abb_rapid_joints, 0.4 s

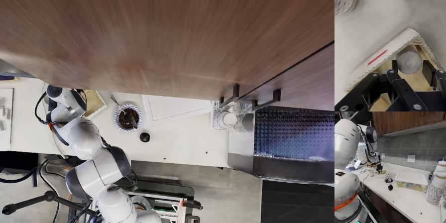R joints 21 37 16 -107 -18 141 132, 515 379 60, 1 0 -100, 100 10 1, 39. Camera 350 -92 1560, 11 1 -99, 13 -99 1
MoveAbsJ [20.6,36.8,16.0,-106.6,-18.2,140.7,131.8], vmax, fine, tool0;
g_MoveTo 38.7;

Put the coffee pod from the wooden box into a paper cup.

MoveAbsJ [20.9,36.6,16.0,-106.7,-18.2,140.6,132.1], vmax, fine, tool0;
g_MoveTo 0.0;
